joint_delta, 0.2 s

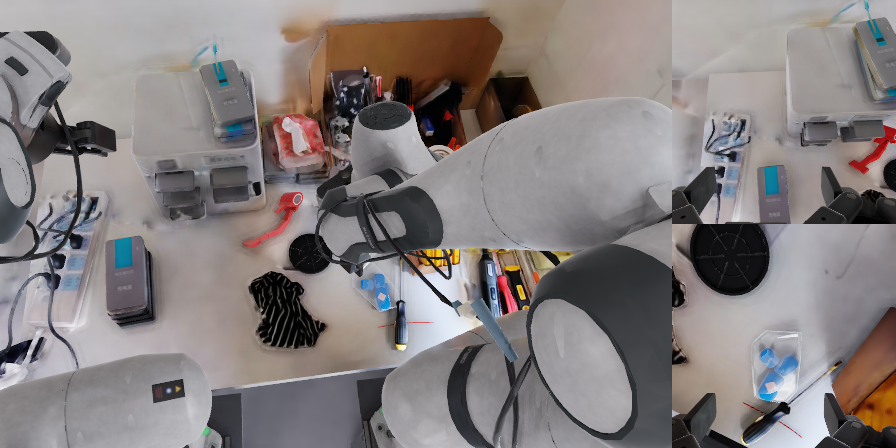R joints 16 -20 -4 -170 -7 141 -17, 271 -168 109, -13 -8 -99, 57 -82 -1, 89. L joints 8 -63 5 -164 -2 128 11, 345 278 377, 45 -1 -89, -1 -100 1, 89. Camera -91 5 934, 47 -11 -88, -12 -99 7

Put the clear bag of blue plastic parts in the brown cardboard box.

R499527506506491520506500
